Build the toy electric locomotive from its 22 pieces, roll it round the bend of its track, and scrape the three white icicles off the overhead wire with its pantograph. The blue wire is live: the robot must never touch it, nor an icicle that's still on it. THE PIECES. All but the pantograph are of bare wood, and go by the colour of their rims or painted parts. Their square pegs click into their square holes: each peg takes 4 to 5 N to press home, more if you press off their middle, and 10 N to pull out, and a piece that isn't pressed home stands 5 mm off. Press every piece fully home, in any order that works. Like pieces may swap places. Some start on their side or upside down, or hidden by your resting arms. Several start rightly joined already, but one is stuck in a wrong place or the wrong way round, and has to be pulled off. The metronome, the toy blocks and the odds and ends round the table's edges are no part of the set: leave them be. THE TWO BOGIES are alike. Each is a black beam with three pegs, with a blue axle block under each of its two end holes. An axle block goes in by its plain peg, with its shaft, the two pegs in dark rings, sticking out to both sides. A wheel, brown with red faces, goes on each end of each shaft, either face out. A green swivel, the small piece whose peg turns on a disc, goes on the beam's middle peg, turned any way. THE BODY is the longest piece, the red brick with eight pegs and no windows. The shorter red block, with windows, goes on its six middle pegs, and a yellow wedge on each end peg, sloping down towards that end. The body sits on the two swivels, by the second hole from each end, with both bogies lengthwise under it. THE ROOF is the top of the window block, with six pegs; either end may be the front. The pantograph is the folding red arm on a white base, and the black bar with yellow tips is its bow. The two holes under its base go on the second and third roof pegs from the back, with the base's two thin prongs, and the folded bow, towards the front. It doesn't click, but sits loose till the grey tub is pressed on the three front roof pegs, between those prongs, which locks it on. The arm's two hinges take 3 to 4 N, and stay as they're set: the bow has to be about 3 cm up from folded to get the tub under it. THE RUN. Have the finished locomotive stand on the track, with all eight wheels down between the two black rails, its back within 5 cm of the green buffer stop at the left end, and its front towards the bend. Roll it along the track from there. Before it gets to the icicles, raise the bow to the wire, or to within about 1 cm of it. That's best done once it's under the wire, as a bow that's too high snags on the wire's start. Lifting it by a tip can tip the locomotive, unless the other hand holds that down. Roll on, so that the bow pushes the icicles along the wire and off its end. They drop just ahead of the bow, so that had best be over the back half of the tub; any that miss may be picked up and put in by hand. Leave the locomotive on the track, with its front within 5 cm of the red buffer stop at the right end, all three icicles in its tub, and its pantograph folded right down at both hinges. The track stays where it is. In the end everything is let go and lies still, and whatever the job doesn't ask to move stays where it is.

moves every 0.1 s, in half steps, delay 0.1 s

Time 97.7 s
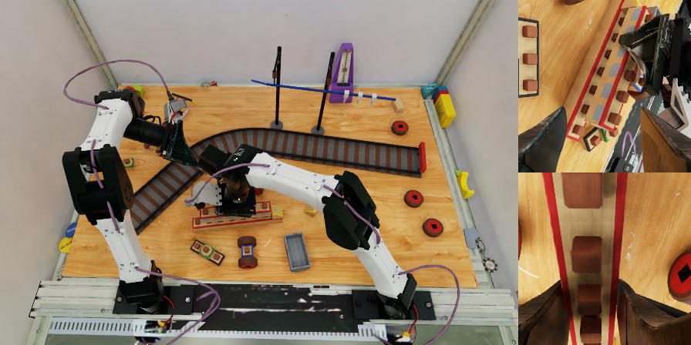C560 R482724349490599505488494599031 L454696373588548499540426446052

hold
hold
hold
hold
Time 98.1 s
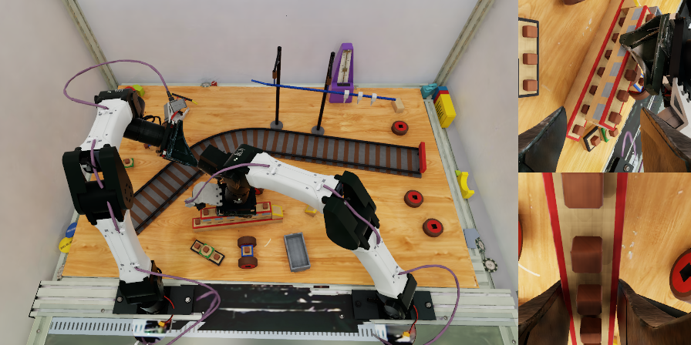C560 R482724349490599504488495599031 L454696373588548499540426446052

R498506499
R498510499
R498514499498500499490
R500518500
R500522500497500496490
R501526498
R501530498496500494490
R501536498496500494490
R501534498496500494490
R501528498
R499522497
R499522497
